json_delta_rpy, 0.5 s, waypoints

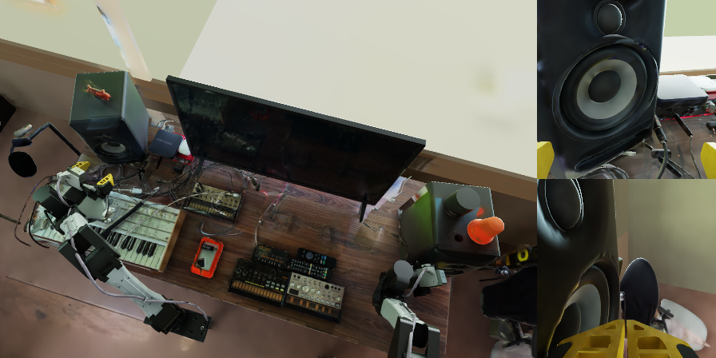R 354 -459 148, 36 -93 -8, -93 -36 0, 0. L 374 731 141, 98 -20 -8, -20 -98 3, 93. Camera 45 42 1258, 39 9 -92, 28 -96 2

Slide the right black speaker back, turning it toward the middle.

{"right": {"position": {"x": 19.2, "y": 26.6, "z": 10.0}, "rotation": {"roll": 0.5, "pitch": -2.0, "yaw": 1.9}}, "left": {"position": {"x": -0.1, "y": -0.4, "z": -0.3}, "rotation": {"roll": -0.6, "pitch": 0.2, "yaw": -0.4}, "grip": 1.00}}
